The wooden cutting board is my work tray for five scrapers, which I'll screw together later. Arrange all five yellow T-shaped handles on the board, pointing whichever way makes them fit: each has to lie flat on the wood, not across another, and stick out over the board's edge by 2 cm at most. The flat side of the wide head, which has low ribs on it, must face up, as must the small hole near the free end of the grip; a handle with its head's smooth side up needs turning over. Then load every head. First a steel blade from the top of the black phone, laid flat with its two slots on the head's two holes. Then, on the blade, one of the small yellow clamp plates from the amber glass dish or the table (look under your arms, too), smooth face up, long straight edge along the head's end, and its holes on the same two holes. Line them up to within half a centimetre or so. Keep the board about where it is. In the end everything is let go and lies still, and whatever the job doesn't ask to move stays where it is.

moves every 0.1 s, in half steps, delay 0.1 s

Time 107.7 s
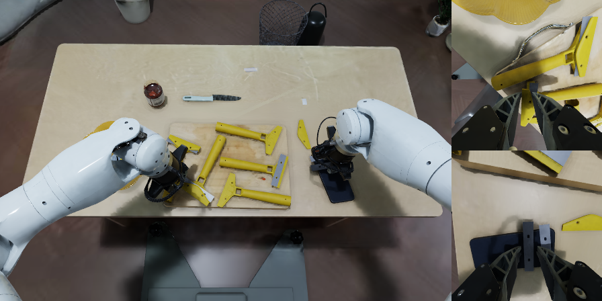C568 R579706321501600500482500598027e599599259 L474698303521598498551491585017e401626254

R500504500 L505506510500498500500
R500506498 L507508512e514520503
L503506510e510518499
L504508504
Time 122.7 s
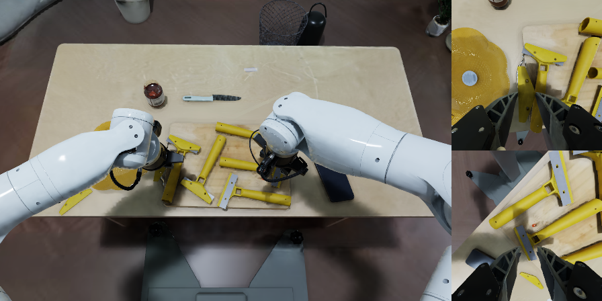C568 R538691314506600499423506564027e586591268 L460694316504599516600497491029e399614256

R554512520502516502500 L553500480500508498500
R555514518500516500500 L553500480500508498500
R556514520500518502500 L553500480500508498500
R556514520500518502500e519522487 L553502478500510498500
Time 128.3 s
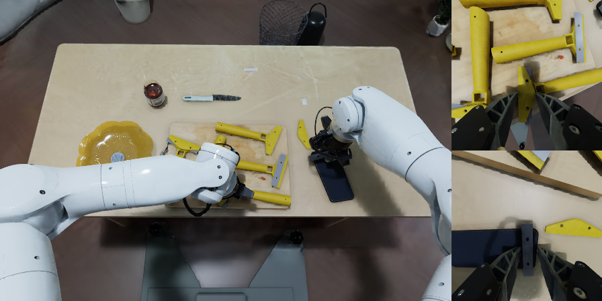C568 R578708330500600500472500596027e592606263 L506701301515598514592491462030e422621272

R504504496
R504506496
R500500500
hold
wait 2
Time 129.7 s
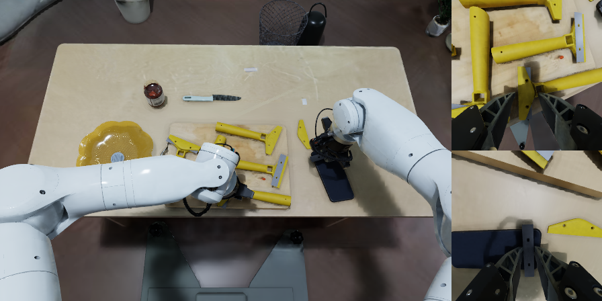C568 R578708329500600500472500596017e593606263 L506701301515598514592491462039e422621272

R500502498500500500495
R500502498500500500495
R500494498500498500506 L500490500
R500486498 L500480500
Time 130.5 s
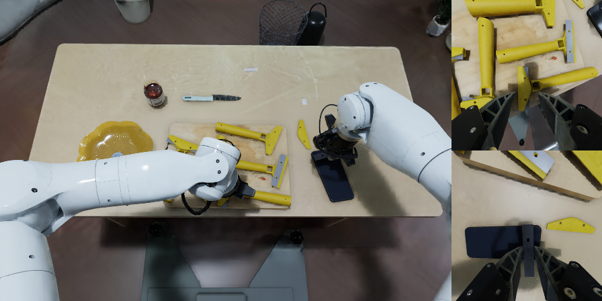C568 R578701328500600500471500596017e596602261 L506694300515598513592491462039e421618273

R498496502 L498498502
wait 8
R498492500 L482488499
R496486500 L466478498
R488484503500496500500 L452480501502504500500
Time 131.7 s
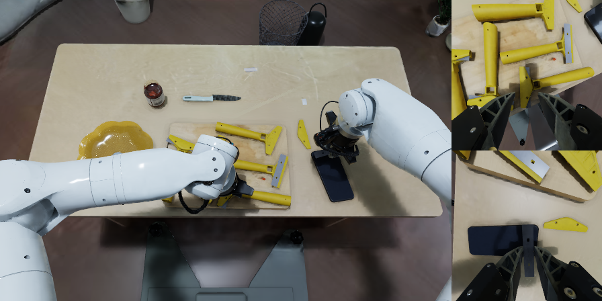C568 R578699329500600500471500596017e596600261 L504691300515598514592491462039e419617272

R482484503500494502500 L446488500502506502500
R476484504500490502500 L442494498500504502500
R476486506502488502500 L442496498500506500500
R476488506502488500500 L440498498500506500500
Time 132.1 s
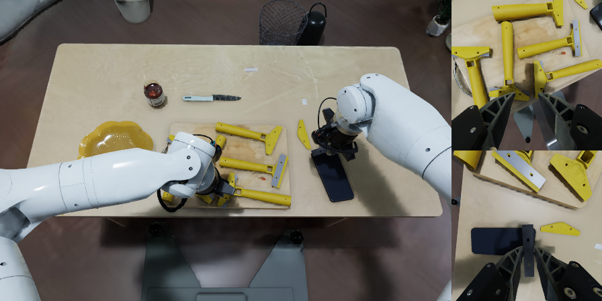C568 R575696330499600500467500594017e596599261 L493689300515598514590492458039e410613267

R476490506502488500500 L440500496500504502500
R472492504500486502500 L442500496500504502500
R474492504500486502500 L442502496500506500500
R474492506502486500500 L442504498500504500500
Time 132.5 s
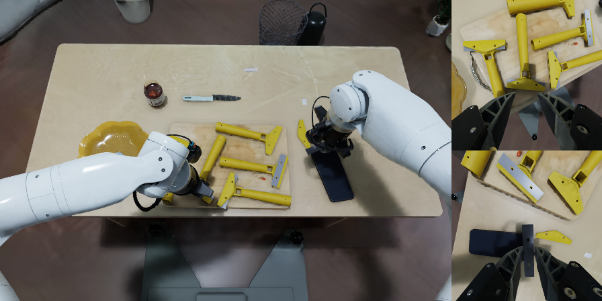C568 R570694331498600501459499591017e594598262 L481689300515598513589493454039e401611260

R474494506502486500500 L442504496500504502500
R472496506500486502500 L441504494500504502500
R474496506500486502500 L441504494500504500500
R476496506502488500500 L440506496500504500500e469478460
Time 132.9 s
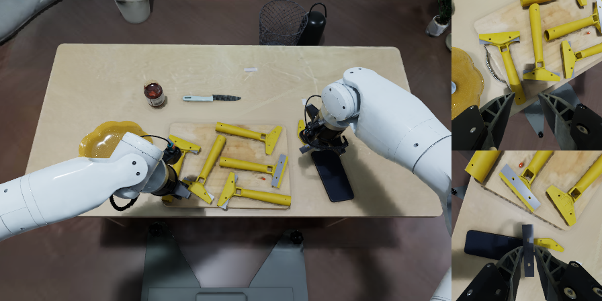C568 R565692332497600501452498587017e593597264 L470689300514598514587494451039e395609253

R476496506502488500500 L440508496500504502500e473476464
R472496506502486502500 L440506496500506502500
R472498506502486502500 L441506494500506502500
R474498506502486502500 L439508494
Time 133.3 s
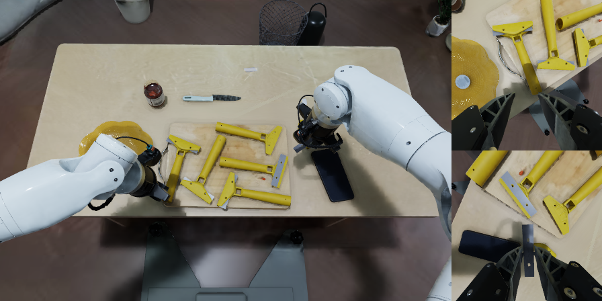C568 R560692333497600502443497582017e591597265 L457690299515598514584495446039e389606244

R472500506502486502500 L441510494500504500500
R476500506502488500500 L440510496500504500500
R476500506500488500500 L438510496498504502500
R478502506500486502500 L438510496500504502500
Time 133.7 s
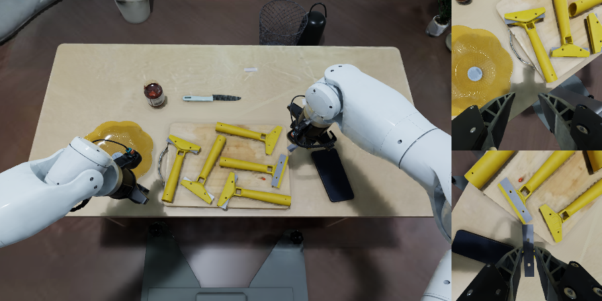C568 R555691334496600502436496577017e589597266 L446692298515598513582495443039e385603236

R482502503502486502500e496512502 L438508498500504502500
R484506501502488500500e498512502 L440510496500504502500
R482506499500488502500 L440512496
R482506501500486502500 L440512496500504502500
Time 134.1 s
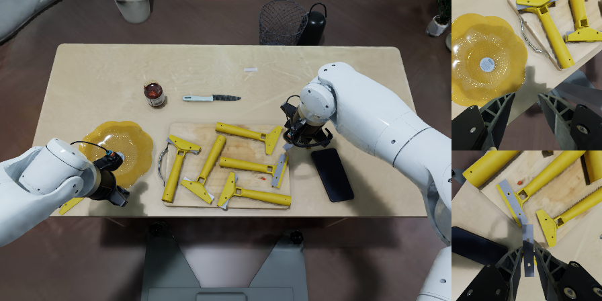C568 R552691335495600503429494570017e587598267 L434693298514598513579497439039e383601230

R486506503502488502500 L440512496
R486508501502488500500 L442514496500504500500
R486508499500486500500 L440514496500504500500
R486508499500486500500 L440516496498504502500
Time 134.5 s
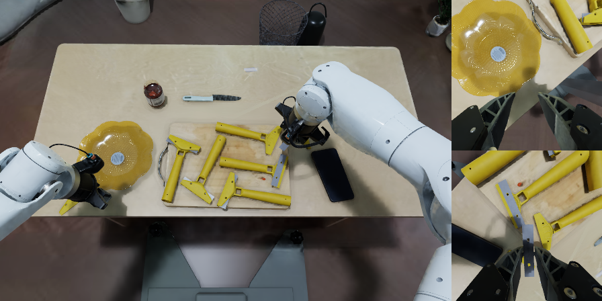C568 R549692336494600504423493564017e586598268 L422695297514598513577498436039e382600224

R492508501500488500500 L442516496500504502500
R492510499500488502500 L444516496500504500500
R492510499502488502500 L443518492498504500500
R494510498502488500500 L449520494498504502500
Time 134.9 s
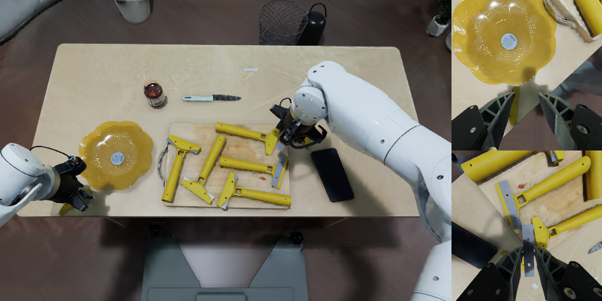C568 R546692336493600504418492556017e585599269 L411698297514598513574499433039e381599221

R494510496500486500500 L455518493500504502500
R496508496500492500500 L475512494
R498508498500494500500 L477512494498502500500
R496510498500490500500 L478514496498506500500
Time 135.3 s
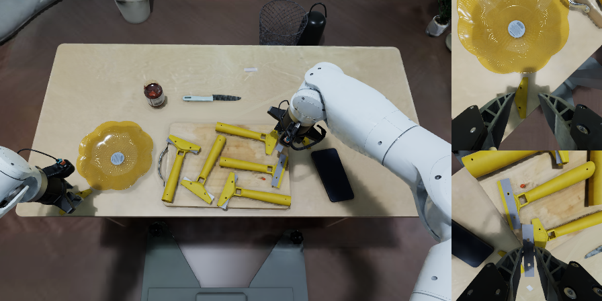C568 R545693336492600504414491550017e585599269 L404700297513598513572499431039e381599220

R498510496500492500500 L482512495
R498510496 L490510495498504500500
R498508496500494500500 L490512497500506500500
R500508496500494500500 L488512497
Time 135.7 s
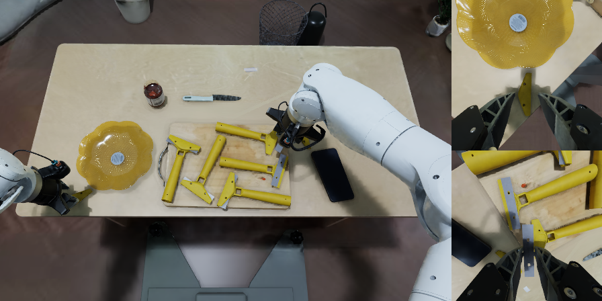C568 R545694337492600505412491547017e584599269 L400702297513598513570500429039e381600220

R500508496 L490512495498504502500
R498510496500496500500 L490512497
R498510496 L496510496
R500510496498496500500 L496512496498502500500
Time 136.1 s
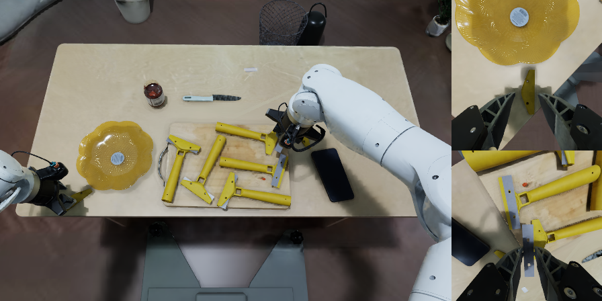C568 R545694337491600505411490544017e584599269 L398703297513598513569501428039e381600221

R500510496 L498514496
R500508498 L498510496
R500506496 L500506496
R500506496 L500504498
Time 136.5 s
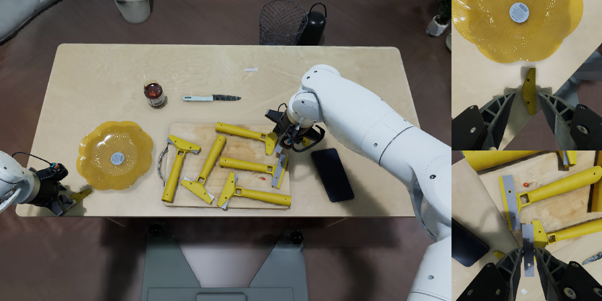C568 R544695337491600504410490543017e584600269 L397704296513598512568500427039e381600221

R500506496 L502504498
R500506496 L502504496
L502504496
hold
hold
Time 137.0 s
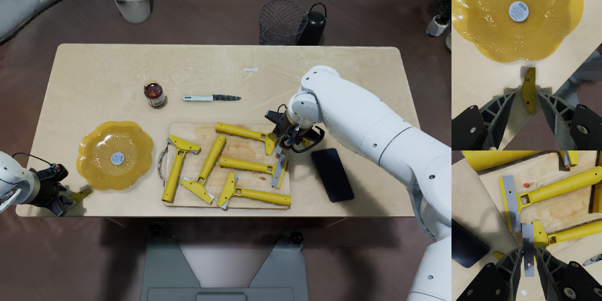C568 R544696336491600504410490543017e584600269 L397705296513598512568500427039e381600221

hold
R496502502 L502504498
R490504505 L502508498
R486504507 L504510498
R486504507 L504510498
R486504507502498500500 L502510496
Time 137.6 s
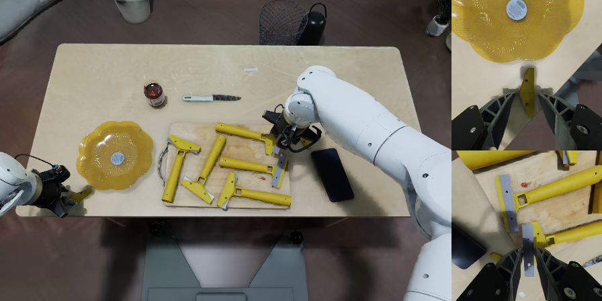C568 R543696337492600504410491543017e582601270 L398706296513598512568500427039e381600222

R486504505 L500510496
R488504505 L500508498
R488506507 L500508500
R488506507 L498508500
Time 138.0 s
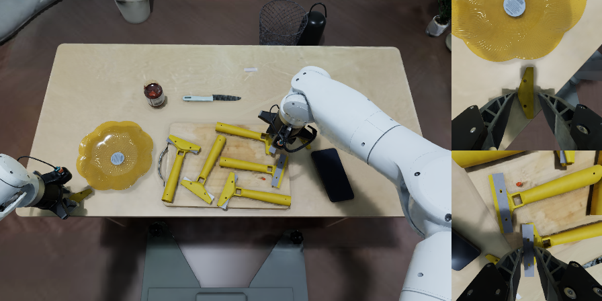C568 R540698338492600504410491542017e580602271 L398708295513598512568500427039e381600222

R488506507 L498508500
R488506507 L498506500
R488506507 L500504500
R490510505 L498504500
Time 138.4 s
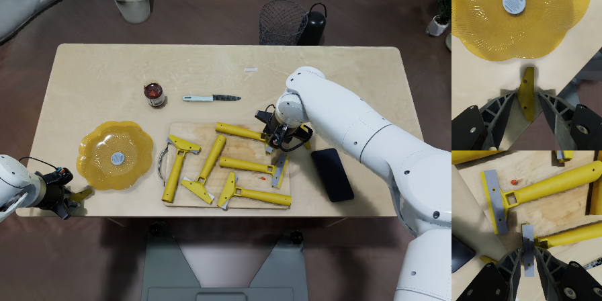C568 R539699339492600505410491542017e578603272 L398709295513598512568500427039e381601223

R494512504 L498504500
R496508502
R498506502
R498506502 L500502500
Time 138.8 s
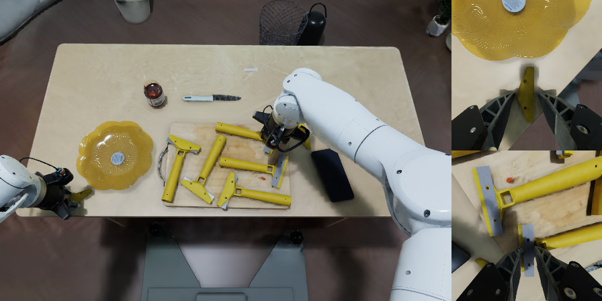C568 R537701339492600505410491542017e576604272 L398710295513598512568500427039e381601224

R500504500 L500504500
L500500500
hold
hold
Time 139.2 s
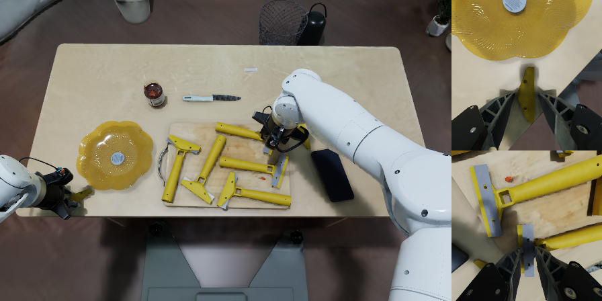C568 R537702339492600505410490542017e576605272 L398710295513598512568500427039e381601224

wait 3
R500500500500500500514 L500502500500500500495
R500500500500500500509 L500502500500500500495
R500500500500500500505 L500502500500500500491
L498500500500500500491
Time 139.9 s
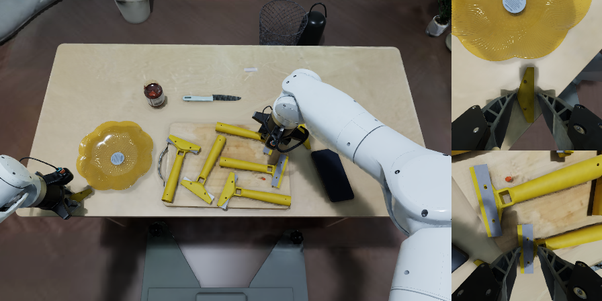C568 R537702339492600505410490542027e576605272 L398710295513598512568500427034e381601224

L498500498500500500491
L498502498500500500491
L498502498500500500495
L498500498500500500495
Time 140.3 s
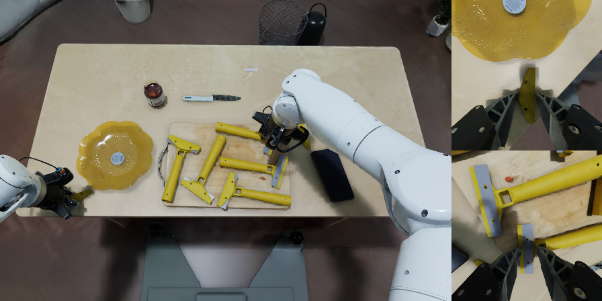C568 R537702339492600505410490542027e576605272 L398710296513598512568500427029e381601224

R500490500 L498492498500500502495
R500480500 L498486498500500502506
R500458502 L500458500
R498442504 L502434504
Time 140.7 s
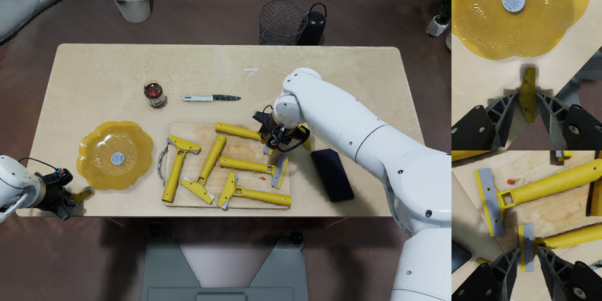C568 R538700339492600504410491542027e577603272 L398708294512599511568500427029e381600222

R496458506 L503452510
R496484504 L503480508
L500496502
L500496502
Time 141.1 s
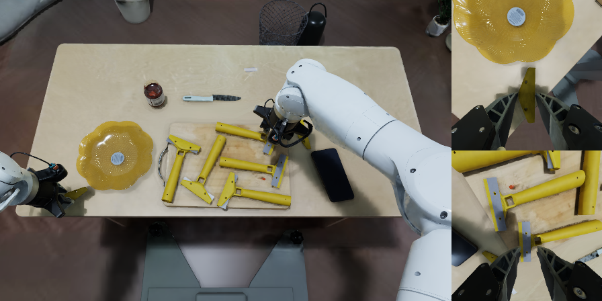C568 R537694339492600505410491542027e578600272 L398702295512598512568500427029e381599219

L500496502
L500496502
L500496502
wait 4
R516490505502496500512
R531482510502494500512
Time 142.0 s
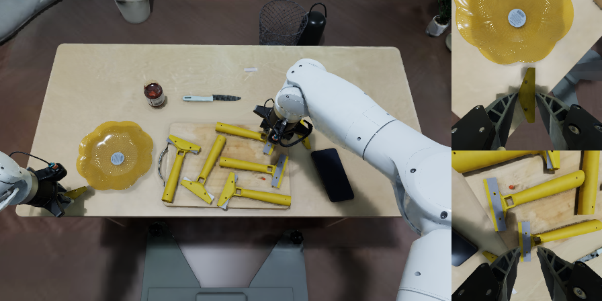C568 R538693339492600505409490541029e578600272 L398701295513598512568500427029e381599219

R545492517504488498507
R549506519506482496500
R555516516506480496500
R553522514506480496500
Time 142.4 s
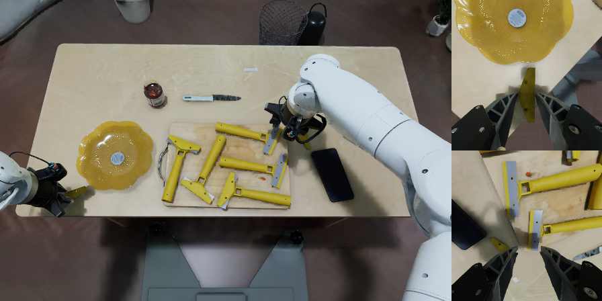C568 R546692343493599507405491531038e581599270 L398701295513598512568500427029e381599219

R549528511506480496500
R545530509504480496500
R539528507504480496500
R534526506504480496500
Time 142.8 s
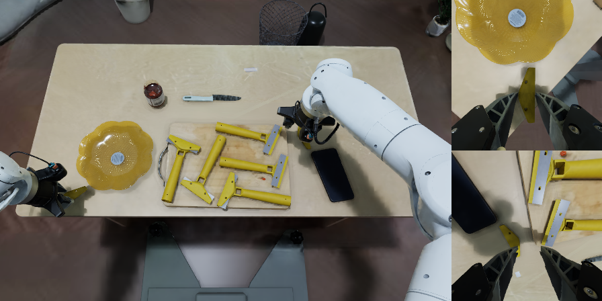C568 R555696346494599511402492515038e583601269 L398701295513598512568500427029e381599219

R520518499502488498500
R518516499502488496500
R516518501504482496500
R512516497502488496500
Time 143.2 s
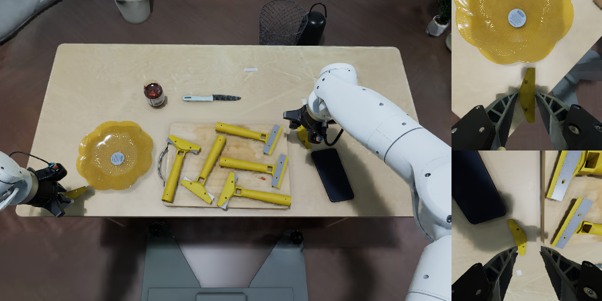C568 R559699347495599514400494504038e584602269 L398701295513598512568500427029e381599219

R512516497502490496500
R510516499502484496500e492492505
R510516497500488498500e492490505
R512510503504488494500
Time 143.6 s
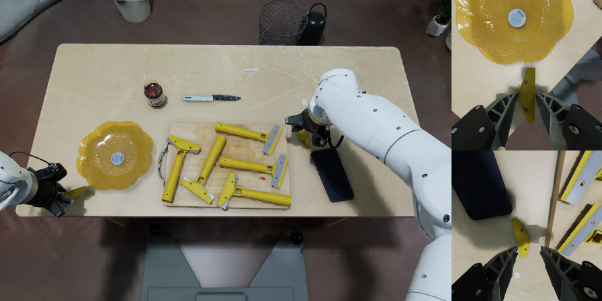C568 R561702347495599515400496494038e584602269 L398701295513598512568500427029e381599219

R510512503506484494500
R504510498502490498500
R506510498500496498500
R504512498500494498500e490492507
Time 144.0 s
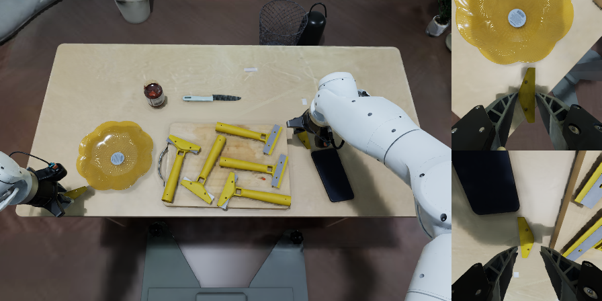C568 R562703348497598518401499487038e583602269 L398701295513598512568500427029e381599219

R502510496e490492505
R506502500
hold
hold
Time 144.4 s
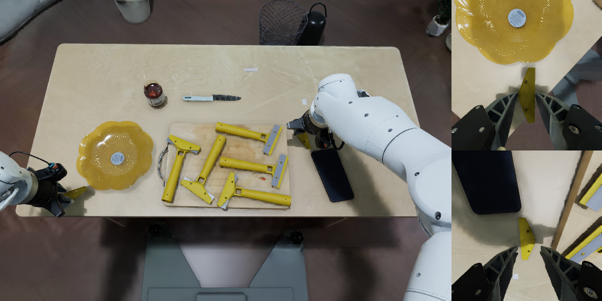C568 R563704348497598518401500484038e582601270 L398701295513598512568500427029e381599219

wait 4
R500506496
R498512496
R498512496
R500514496
R500514498500498500500
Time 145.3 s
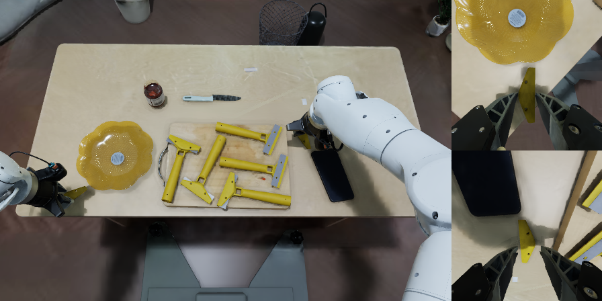C568 R563706348497598517401500484038e582602270 L398701295513598512568500427029e381599219

R500512496e490496505
R500512498e488496507
R504510502
R502510502
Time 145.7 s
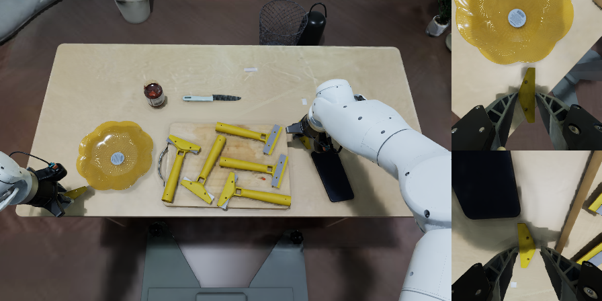C568 R562709347497598517401500483038e580602271 L398701295513598512568500427029e381599219

R500512500
R500508500
R500506500
R500504500
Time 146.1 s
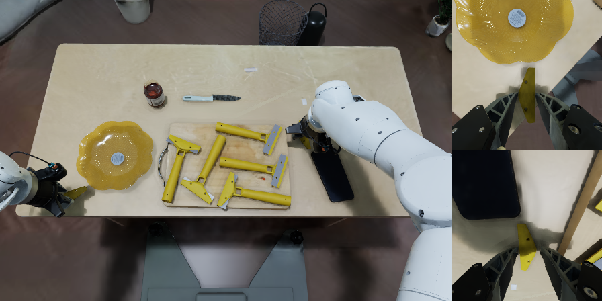C568 R563710347497598517401500483038e580603271 L398701295513598512568500427029e381599219

R500506498
R500504500e490494505
R500506498e490492505
hold
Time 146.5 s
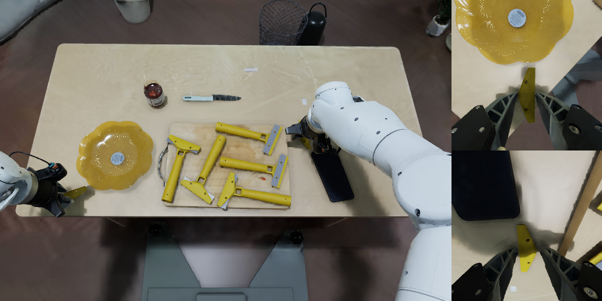C568 R562711347497598517401500483038e579603271 L398701295513598512568500427029e381599219

R500500500
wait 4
R500502500
R500502500500500500495
R500502500500500500495
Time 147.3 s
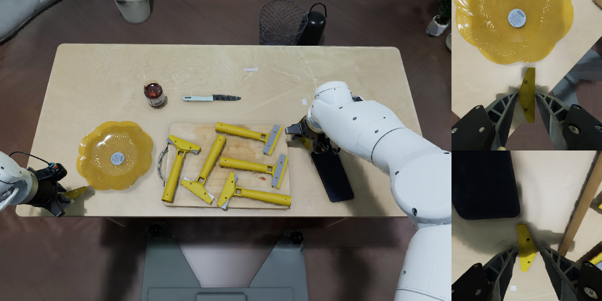C568 R562711347497598517401500483037e578602272 L398701295513598512568500427029e381599219

R502500500500500500491
R500500500500500500491
R500500500500500500491
R500500500500500500491
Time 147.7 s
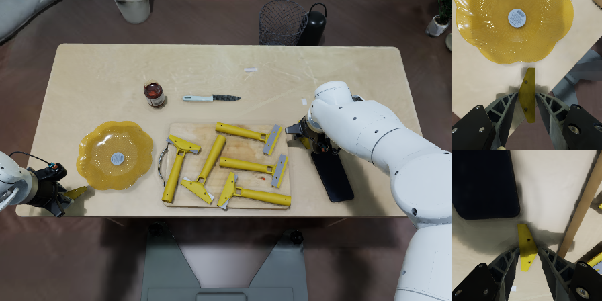C568 R562711347497598517401500483030e578602272 L398701295513598512568500427029e381599219

R500500500500500500495
R500500500500500500495
R500492500500500500495
R500484500500500500506
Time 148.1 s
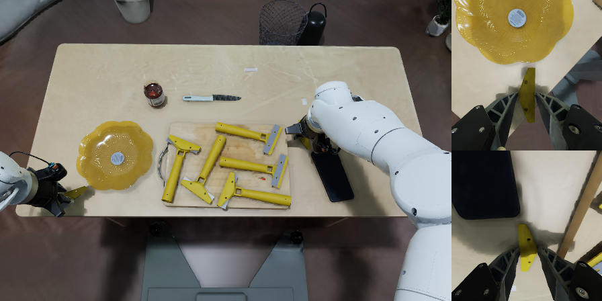C568 R562711347497598517401500483029e578601272 L398701295513598512568500427029e381599219

R502458502
R502436504
R498452506
R496480506
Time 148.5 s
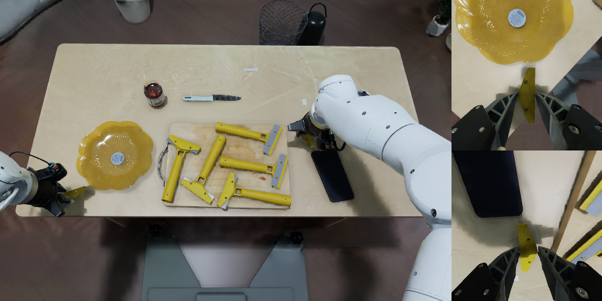C568 R563703347497599517401500483029e581597271 L398701295513598512568500427029e381599219

R498496502
R500496502
R500496502
R500496502
R498496502
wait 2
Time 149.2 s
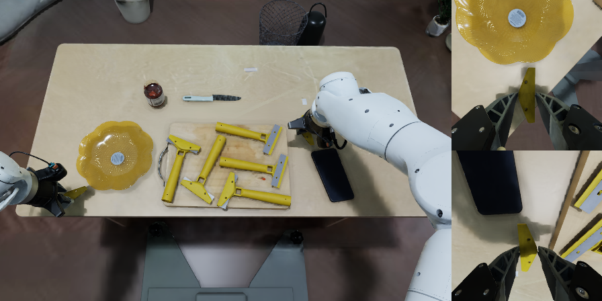C568 R563702347497598517401500483029e581595271 L398701295513598512568500427029e381599219

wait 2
R490484499500506500500
R478466496500510502500
R461462493502516504500
R457466491502524504500
R455476487500526506500
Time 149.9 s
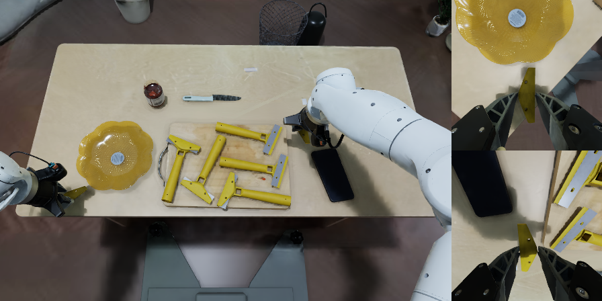C568 R558696346498598518400499494029e582592270 L398701295513598512568500427029e381599219

R459482491500526506500
R478492496500516502500
R480496497500516502500
R478496496500522504500
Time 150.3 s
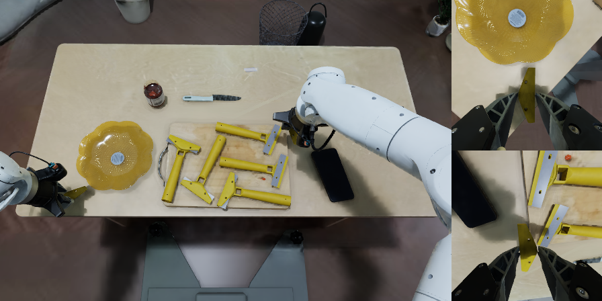C568 R552693344498598518401496511029e582590270 L398701295513598512568500427029e381599219

R480498495500514502500
R482500495502516502500
R482500495502520504500
R484502495500516504500
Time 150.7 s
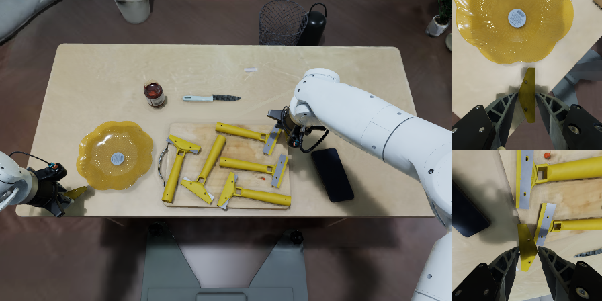C568 R548693343499598520403494525029e581590270 L398701295513598512568500427029e381599219

R488506497500516502500
R488510495500520504500
R490508495498514502500
R494510496498508500500
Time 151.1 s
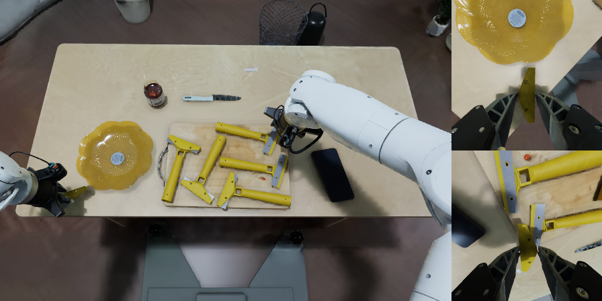C568 R546693343499598521407491536029e581590270 L398701295513598512568500427029e381599219

R496512498500508502500
R498510498
R498506498
hold
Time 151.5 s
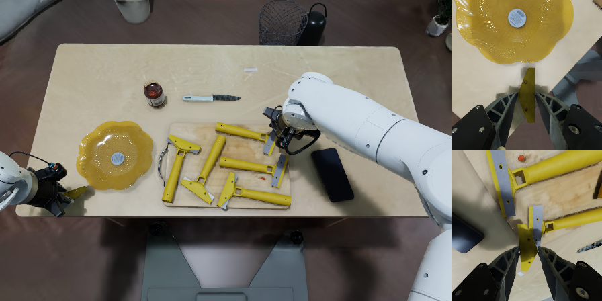C568 R545694343499598520409491541029e580591271 L398701295513598512568500427029e381599219

hold
hold
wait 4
R494502496
R485506493
